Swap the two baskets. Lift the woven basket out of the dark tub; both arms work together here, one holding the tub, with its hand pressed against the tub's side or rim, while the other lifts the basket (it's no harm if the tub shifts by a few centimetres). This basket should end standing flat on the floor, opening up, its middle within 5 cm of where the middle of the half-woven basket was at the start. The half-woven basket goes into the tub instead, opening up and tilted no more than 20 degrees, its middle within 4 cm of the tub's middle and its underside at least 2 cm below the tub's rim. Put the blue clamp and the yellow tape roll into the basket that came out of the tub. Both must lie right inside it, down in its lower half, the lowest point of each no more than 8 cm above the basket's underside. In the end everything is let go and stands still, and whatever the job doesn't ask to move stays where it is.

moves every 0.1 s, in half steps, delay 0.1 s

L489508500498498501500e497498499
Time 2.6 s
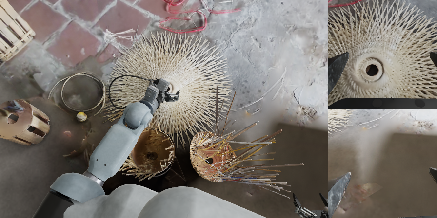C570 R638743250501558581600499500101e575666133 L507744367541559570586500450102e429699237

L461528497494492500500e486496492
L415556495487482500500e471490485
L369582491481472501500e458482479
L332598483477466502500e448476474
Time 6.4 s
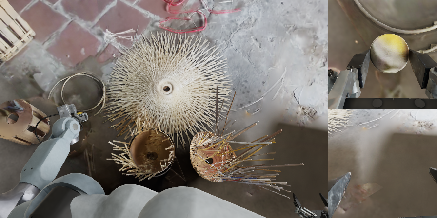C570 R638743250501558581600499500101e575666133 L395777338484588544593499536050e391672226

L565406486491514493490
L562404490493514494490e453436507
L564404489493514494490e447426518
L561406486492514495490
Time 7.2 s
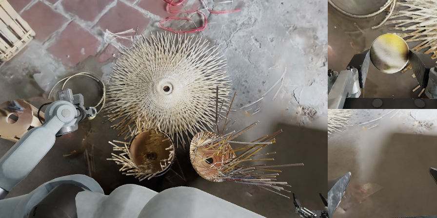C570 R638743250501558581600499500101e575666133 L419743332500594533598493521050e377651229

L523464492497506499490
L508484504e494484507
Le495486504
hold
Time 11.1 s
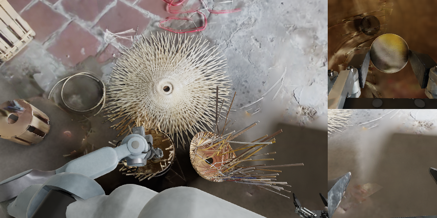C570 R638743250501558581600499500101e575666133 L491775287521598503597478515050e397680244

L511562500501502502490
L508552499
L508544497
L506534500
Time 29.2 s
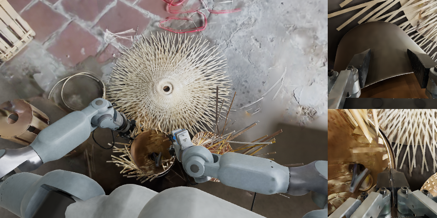C570 R509748299479591536592505540002e611660251 L471769311539592492575474560049e386665255

R493416505e512448527 L504500494e504510488
R496414506 L502502495e506512487
R492414503 L502500495
R494414502 L502500495
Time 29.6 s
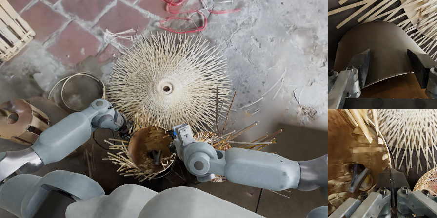C570 R509734299479591536592506539002e613652255 L472769310539592492575474560049e386666254

R495446504e506454521 L503500497
R495446504e505448524 L503502497
R500434500 L503502497
R494446502 L503502497
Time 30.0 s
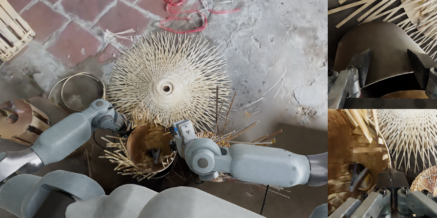C570 R509721299479591536592506539002e614643258 L472769310539592492575474560050e386666253

R500450506 L495484504
R510446503e512438510 L488468513e494494496
R523434517e524420502 L481438528503502501500e485478499
R537438525 L477418536506504500500
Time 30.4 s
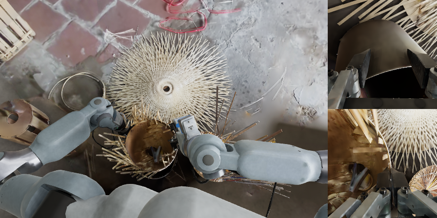C570 R510712300478591536591507540002e617636259 L471765310539592490576474560050e385665254

R551440528 L478404534509508501500
R553438529 L480404527509510501500
R534458522e524448478 L489440517506506500500e487476499
R508480510e508466497 L492480512e499500492
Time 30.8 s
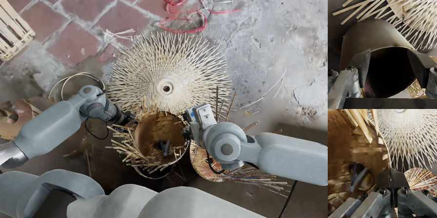C570 R520702305478591536591506540002e623626255 L468748315539592492579472555050e380656256

R497496499 L497500503
R497498497 L496498508
R497498497 L495498508
R497496499 L496498508
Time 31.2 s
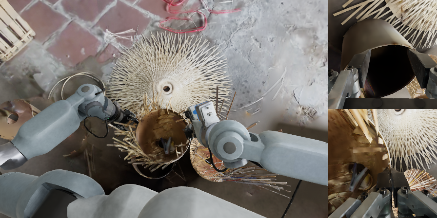C570 R520701305478590537592506540002e624622254 L468747315539592492579471555050e380656255

R497498499 L496500506
L497500503
hold
hold
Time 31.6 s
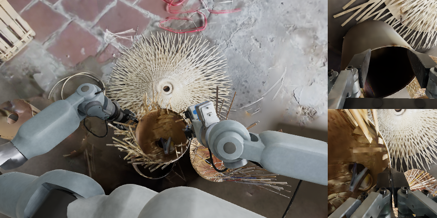C570 R520701305478590537592506540002e624622254 L467747316539592493579471554050e380656255

hold
R508502521
R516506543
R527508562
R531508565e498462505 Le507516489
R531508565e495452510 Le508520486
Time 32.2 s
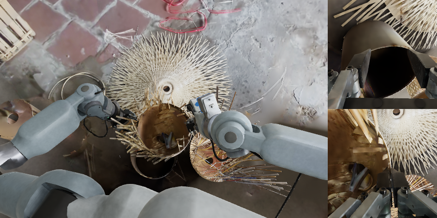C570 R522702312477590536591507541002e624621254 L467747316539592493579471555050e380656255

R534508568
R535510566
R532512563e491472510
R533512560e490464512 L504500488506510500500
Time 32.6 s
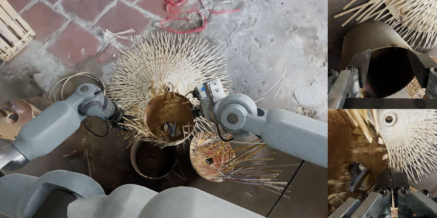C570 R527703324477590536591507541002e623616256 L467747316539592493579471555050e381658253

R540510562 L509498478513518500500
R544512561 L521496465516526498500
R542514557e491476510 L525496463519530499500
R543516552e487468511 L532496465519532499500
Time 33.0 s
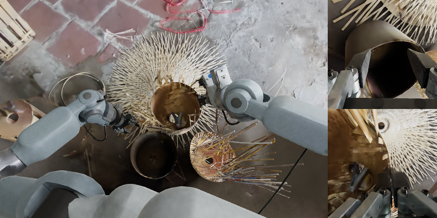C570 R533706335477590536591507541002e621612257 L469747312538593497585467540050e380656251

R551512556 L537496467521534499500
R552514555 L542498470520534497520e490474519
R550516550e490480508 L545498473518532498520e490470531
R550518543e487472511 L540500481519532499515
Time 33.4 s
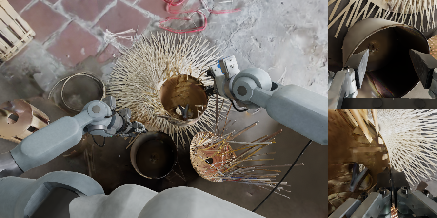C570 R541708345477590536591507541002e620608259 L476746307538592502591462514060e379654251

R557516545 L546498485519532499505
R562516545 L548500491519532499500e506498534
R560518540e490484508 L554498495520532497500e506494545
R560520535e486476509 L549500501521534499500
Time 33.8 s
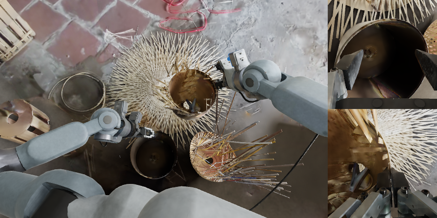C570 R550712352477590536591507541002e618605260 L484747306539592507592462487069e379653256

R564516536 L556500501519534499500
R568516534 L562498505520532497500e521522535
R565518531 L563498509520530497500e520514544
R565522527e485484512 L555502510521532499500
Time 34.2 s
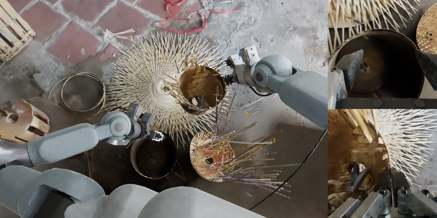C570 R560715358477590536591506541002e616603262 L495747307542590511585465461069e383657262

R567522524e481478513 L559502510521532499500
R572518522 L560502508519532499500
R574518522 L562502507518532498500e529512549
R570518521 L558502506518530498500e525500557
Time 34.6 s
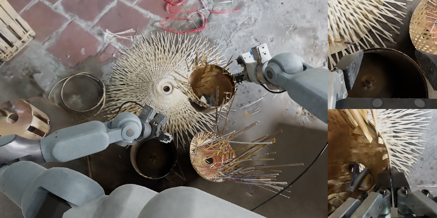C570 R571719362477590536591506541002e614602263 L506747309546588514573472438069e388662268

R569520519e489502510 L550506507520528501500
R567520520e486500514 L556506503513518500500
R569518519 L563506498504506499500e543528535
R546510515 L558506500e543522542
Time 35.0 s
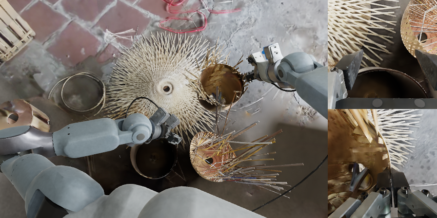C570 R584723366477590536591507541002e613603265 L518749309548586516562479425069e394666276

R522504507 L549504501
R503500503 L542504499
Re486488509 L527502498e521498528
Re485484510 L521502499e516488537
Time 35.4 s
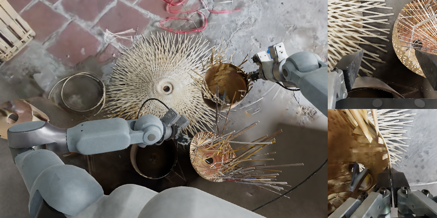C570 R586724366477590536591507540002e612603265 L526749308549586515562478425069e401669281

R509498501 L518502502
R507498502 L519502499
L521500499e517492528
L517502500e518484536
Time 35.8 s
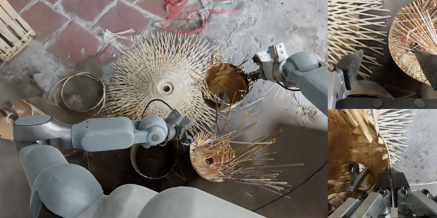C570 R587724367478591536591506540002e611602266 L528750308548586516562479425069e403668285

L516502503
Re486488509 L513502501
Re486488509 L516500498e513490525
L510498498e509486524
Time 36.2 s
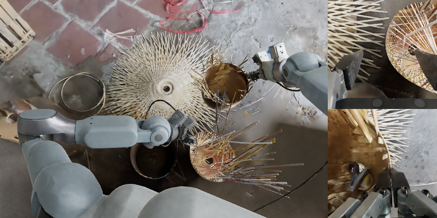C570 R587724367478590537591506540002e610601267 L531751308549586515562478425069e406666290

hold
hold
hold
hold
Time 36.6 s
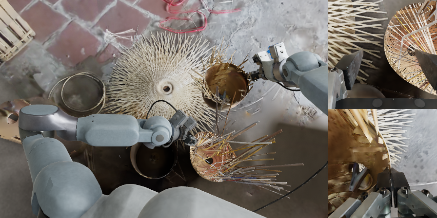C570 R587724367478590537592506540002e610601267 L531751308548586516562479424069e406665292

hold
hold
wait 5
L508518504
L515534507
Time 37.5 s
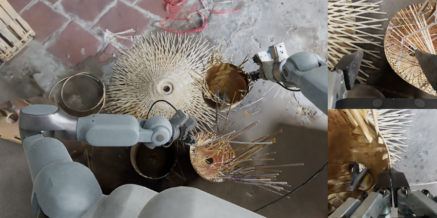C570 R587724367478590537592506540002e610600267 L532751308548586516562479424069e407665293

L519546510
L517550511e532504524
L519550510501500502466e534502528
L516550513501502502466
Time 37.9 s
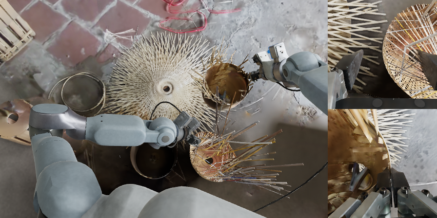C570 R587724367478590537592506540002e610600267 L536758310549586516562479425065e412668294

L514538510501500502475
L506528511501498502492
L504516505500500500462e514494514
L499512503500500500463e508488516
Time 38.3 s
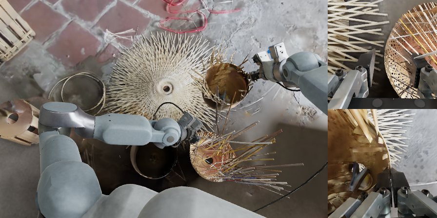C570 R587724367478590537592506540002e610600267 L539765311549586516562479424031e417670297

L497506503501500502474
L497502503501500502494
hold
hold
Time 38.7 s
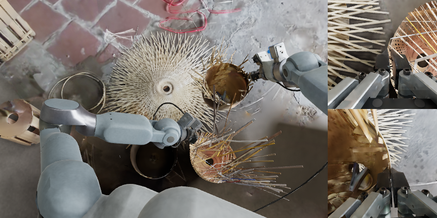C570 R587724367478590537592506540002e610600267 L539766311548586516562480424005e418668298

L503474501
L503448501
L509414507501508497496
L511398513502516499496
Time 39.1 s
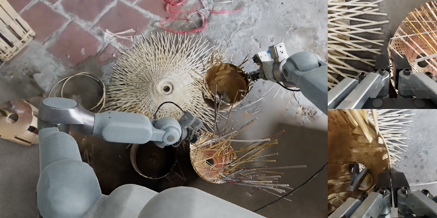C570 R587724367478590537592506540002e610600267 L539758311547587514561480423005e417664301

L515388518504518499496e493432545
L518386519504520499496e499424549
L511392517504522500496
L513394517504522499496
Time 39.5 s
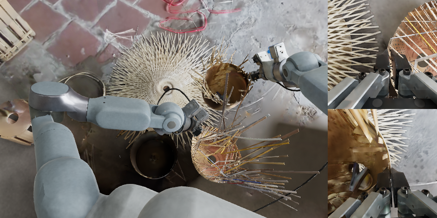C570 R587724367478590537592506540002e610600267 L541737313548587508549481415005e416653308

L513408517502518499496
L511420517502512499496e508418538
L504456511503506501496
L498486507
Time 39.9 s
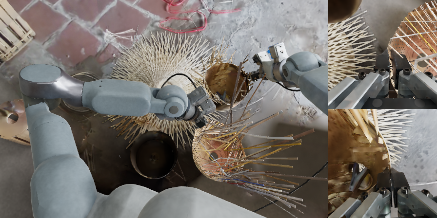C570 R587724367478590537592506540002e610600267 L543723315549587504541481411005e416643313

hold
hold
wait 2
L479498501499510498496
L458500501499518498496
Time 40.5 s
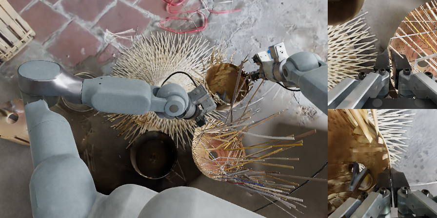C570 R587724367478590537592506540002e610600267 L543722314550586502537481409005e415638313

R498508477 L437504508503518501496
R494516455 L437504504501520502496
R493524436 L437502504501522502496e464442488
R491524435 L437502508501522502496
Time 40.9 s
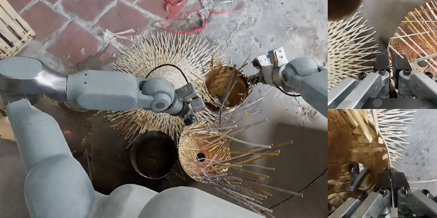C570 R586726362478590537592505540002e612599265 L532723315550586496525481405005e408631311

R491522435 L436502511501520502496
R491522435 L435504509500520500496
R493524434 L437504508500520500496e475454484
R491524435 L437504508500520500496e480452486
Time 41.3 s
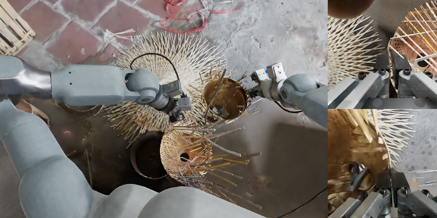C570 R585730348478590537592506540002e618598259 L519723315549586487507481402005e401622307

R491522435 L436502511501520502496
R491522435e532510465 L434504512501520502496
R491522435e533514462 L438504510500520500496
R488524434 L439506508500520500496
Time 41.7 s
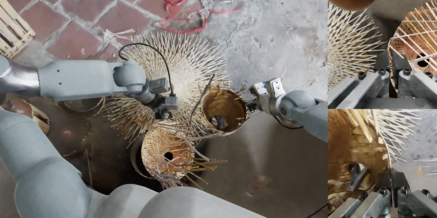C570 R584734338479590537592505540002e622598254 L508723315546586480492481402005e397617304

R485524435 L447520507501518502496
R490526433 L456532508501514502496
R490526433 L472548506500506500496
R490524431496502501498e527520464 L484558502
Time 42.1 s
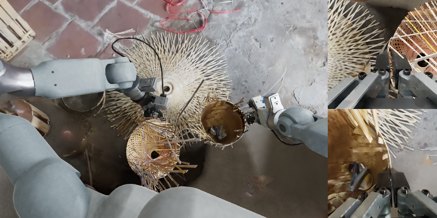C570 R582739325478590537592505540002e627600247 L498728317544586475480482404005e396616303

R490524431e528522462 L490560497e522512520
R488524434 L496556500e523512521
R485524437 L496544500
R490526433 L496534500
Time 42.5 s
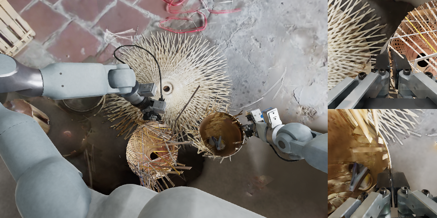C570 R581742314479590537592506539002e631602242 L498738317544587475480482404005e399618305

R490528433 L498528501
R490532438e519528470 L498528501
R492522460e513524478 L498518501
R493524469 L497510499
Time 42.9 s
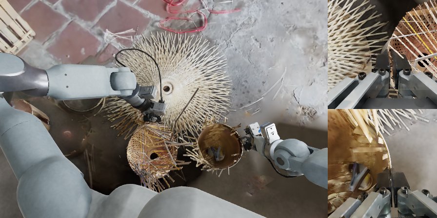C570 R580748303479591536592506539002e633606238 L497742317543587475480482404005e400620307

R494526477 L499504498
R496532467 L497504499
R497522475 L497504499
R498518484 L497504499
